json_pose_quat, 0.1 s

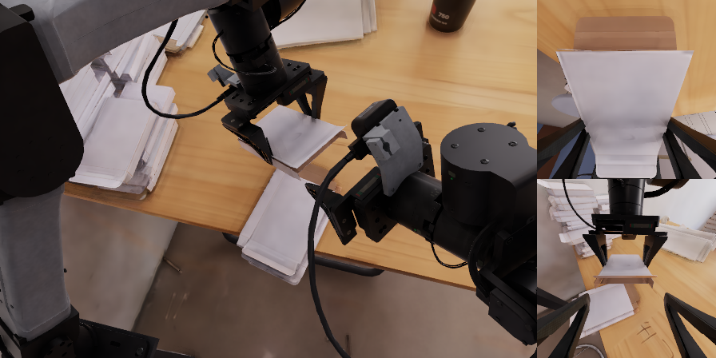R 275 -7 149, 52 75 -41, 82 -57 1, 98. L 327 73 115, -27 -35 -90, 83 -56 -3, 86. Camera 40 -10 558, 43 19 -88, 23 -97 -10
{"right": {"position": [0.275, -0.007, 0.149], "rotation": [0.249, -0.743, -0.393, -0.481], "gripper": 0.098}, "left": {"position": [0.327, 0.073, 0.115], "rotation": [0.095, 0.860, 0.457, -0.206], "gripper": 0.086}}

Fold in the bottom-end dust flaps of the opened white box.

{"right": {"position": [0.276, 0.001, 0.141], "rotation": [0.242, -0.743, -0.398, -0.480]}, "left": {"position": [0.326, 0.076, 0.115], "rotation": [0.090, 0.861, 0.457, -0.202], "gripper": 0.084}}
